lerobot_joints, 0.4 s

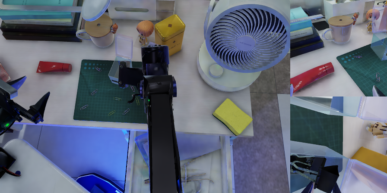R joints 36 138 120 -36 -2 -80, 479 70 67, 43 36 -83, 74 38 55, 19. L joints 1 2 0 -10 -3 2, 233 312 115, 97 6 -24, 5 -100 -2, 88. Camera 219 -117 735, 26 23 -94, 57 -82 -5
{"right_j1.pos": 36.2, "right_j2.pos": 138.5, "right_j3.pos": 119.6, "right_j4.pos": -35.6, "right_j5.pos": -2.2, "right_j6.pos": -80.0, "right_grip.pos": 22, "left_j1.pos": 1.0, "left_j2.pos": 2.2, "left_j3.pos": 0.3, "left_j4.pos": -10.3, "left_j5.pos": -3.0, "left_j6.pos": 1.7, "left_grip.pos": 100}

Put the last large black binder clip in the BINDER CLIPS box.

{"right_j1.pos": 36.2, "right_j2.pos": 138.0, "right_j3.pos": 119.4, "right_j4.pos": -35.6, "right_j5.pos": -2.0, "right_j6.pos": -80.4, "right_grip.pos": 0, "left_j1.pos": 1.0, "left_j2.pos": 2.2, "left_j3.pos": 0.3, "left_j4.pos": -10.3, "left_j5.pos": -3.0, "left_j6.pos": 1.7, "left_grip.pos": 100}
